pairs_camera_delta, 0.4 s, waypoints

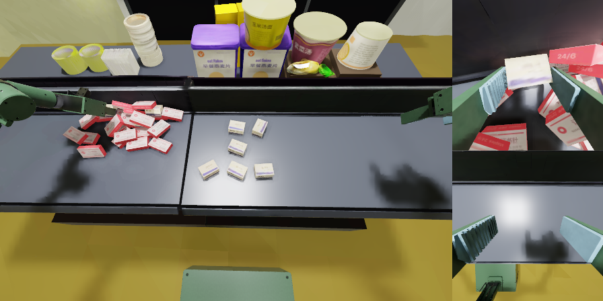R 452 -72 399, 2 11 99, 100 2 -3, 86. L -418 -137 614, 12 -6 99, 98 17 -11, 56. Base. Head 14 41. Camera 520, -2 -46 -89

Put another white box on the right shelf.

R: rotation rx=+0.0 ry=+0.0 rz=+0.1 | L: position x=-23 y=-5 z=-37 rotation rx=-0.3 ry=-0.3 rz=+0.1 grip=-6 | base forward=+0 left=+0 turn_left=+0.0 | head pan=-0.1 tilt=-0.1
